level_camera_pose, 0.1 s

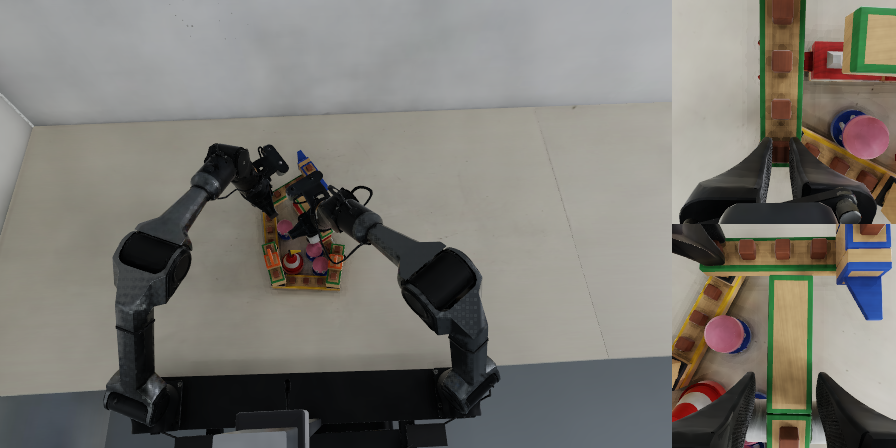R -40 924 414, -23 92 32, 83 1 56, 46. L -164 944 475, 17 98 12, 56 0 -83, 13. Camera 1013, 1 92 40, 100 -1 0
R490731354477592532583501556046 L459736369517598512556500417013

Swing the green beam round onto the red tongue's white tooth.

R496722349477592533583500556047 L459736369517598511556500417000
